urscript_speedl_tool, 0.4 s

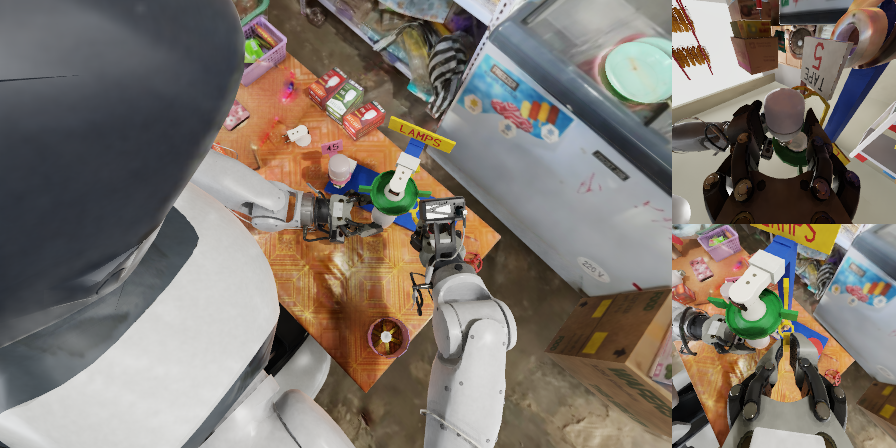R 181 673 211, -10 50 86, 99 0 11, 9. L 103 769 244, 100 1 -8, 8 1 100, 52. Camera 925, 1 96 28, 100 -1 0

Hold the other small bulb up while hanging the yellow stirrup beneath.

speedl(in_tool([-0.002, 0.000, 0.000, 0.00, 0.00, 0.00]), a=5) # right
rq_move(255) # right
speedl(in_tool([-0.001, 0.000, 0.000, 0.00, 0.00, 0.00]), a=5) # left
rq_move(230) # left
